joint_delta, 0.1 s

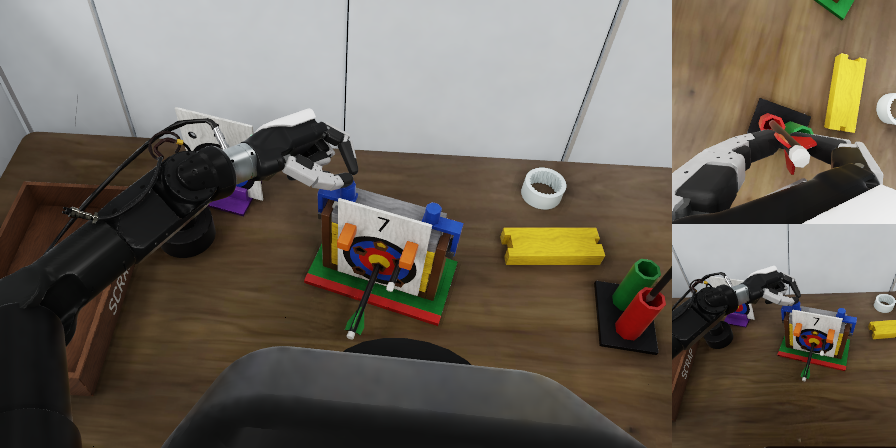R joints -24 -68 8 -6 -9 1 41, 437 -388 204, 9 37 -93, 97 20 17, 7, tips -5 130 177, -4 155 174, -14 122 115, -33 124 111, -52 128 109. L joints -50 31 -51 26 -37 8 -15, 558 19 195, -30 -88 -36, 94 -33 2, 5, tips 9 132 174, 7 155 172, 17 123 114, 36 124 110, 55 128 108. Camera -3 21 815, 61 2 -79, 4 -100 0

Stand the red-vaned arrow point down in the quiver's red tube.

R535519503505474481464493t500500500i500500500 L500500500500500500500498t500500500i500501500
